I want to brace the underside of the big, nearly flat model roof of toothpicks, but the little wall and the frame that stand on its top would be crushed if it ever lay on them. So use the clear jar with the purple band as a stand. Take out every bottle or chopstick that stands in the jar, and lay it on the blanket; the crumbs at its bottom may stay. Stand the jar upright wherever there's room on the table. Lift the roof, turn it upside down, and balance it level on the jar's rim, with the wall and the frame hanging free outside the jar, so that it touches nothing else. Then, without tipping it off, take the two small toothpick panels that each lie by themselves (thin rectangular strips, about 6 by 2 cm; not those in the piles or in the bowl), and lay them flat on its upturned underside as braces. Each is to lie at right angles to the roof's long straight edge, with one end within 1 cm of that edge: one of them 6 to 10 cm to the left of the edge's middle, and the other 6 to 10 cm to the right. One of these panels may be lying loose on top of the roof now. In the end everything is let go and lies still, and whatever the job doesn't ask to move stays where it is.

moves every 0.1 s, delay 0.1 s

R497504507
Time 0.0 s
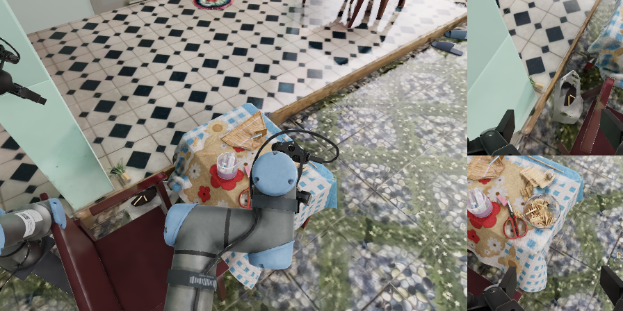C551 R531672355520589541591499459088 L331669447522587543590499457088

R494508515
R488517529499500501489
R485522538498500501489
R480529549497500501480
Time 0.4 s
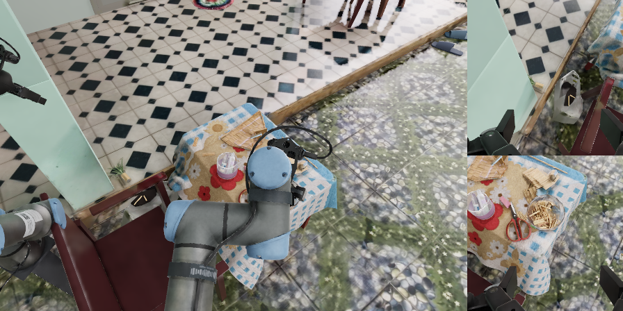C551 R528675362519589541591499459082 L331669447522587543590499457088

R478531554497500501491
R476533557497500502481
R477532556497500502490
R477531557498500501481
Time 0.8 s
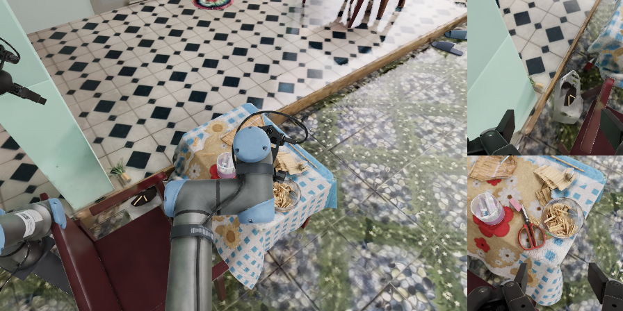C551 R521686378518591538591499459067 L331669447522587543590499457088

R476531557498499501491
R476531557498499501482
R476531557497500502490
R476532558497500502487
